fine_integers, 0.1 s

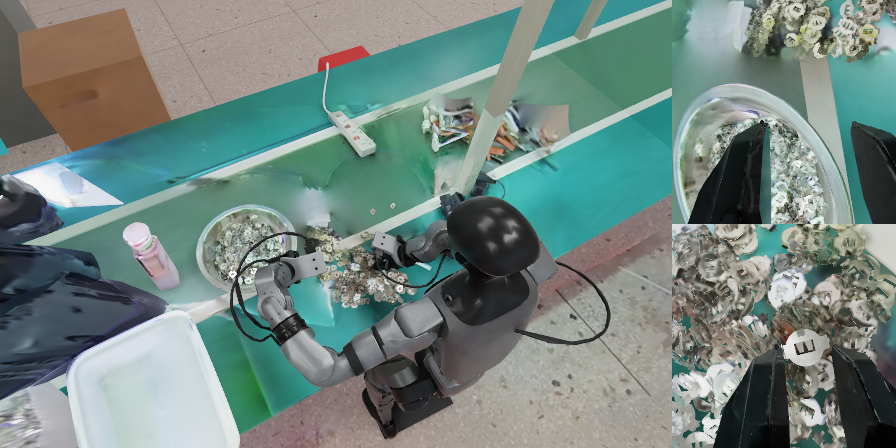R 254 61 52, 42 51 -75, 76 -65 -2, 21. L 276 267 178, 45 -47 -76, -83 10 -55, 36. Camera -172 379 1050, 49 -23 -84, -43 -90 0
25418,6138,5186,-24378,-11072,-9130,2085,27623,26740,17838,-17673,22706,-10556,3571

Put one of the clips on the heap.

24412,8361,4288,-24323,-10871,-9572,1792,27630,26725,17841,-17669,22722,-10559,3592
